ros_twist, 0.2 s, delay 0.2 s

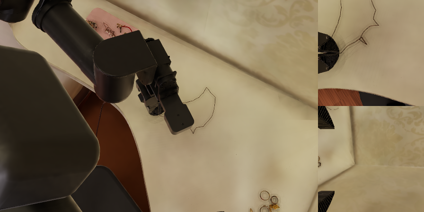R 267 -235 195, 95 13 -28, 14 -99 2, 105. L 326 110 30, 0 0 -100, -97 23 1, 0. Camera 102 -175 954, 23 29 -93, 78 -63 0

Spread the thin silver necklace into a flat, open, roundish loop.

right_twist: {linear: {x: 0.000, y: 0.000, z: 0.000}, angular: {x: 0.00, y: 0.00, z: 0.00}}
right_gripper: {position: 0.105}
left_twist: {linear: {x: -0.021, y: 0.080, z: -0.027}, angular: {x: 0.02, y: -0.01, z: 0.10}}
left_gripper: {position: 0.000}
